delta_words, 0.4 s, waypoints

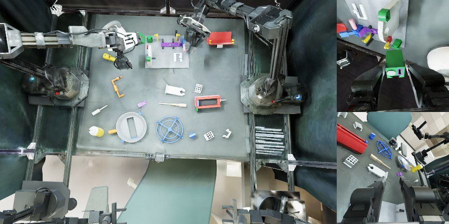R 95 851 439, -36 34 -87, -71 -70 1, 25. L -140 864 485, 42 81 41, -89 45 2, 36. Camera 1016, 0 98 18, 100 0 0

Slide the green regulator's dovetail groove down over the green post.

R right 0 open 1 L right 42 down 36 away 42 tipnear 8 tipleft 24 close 36
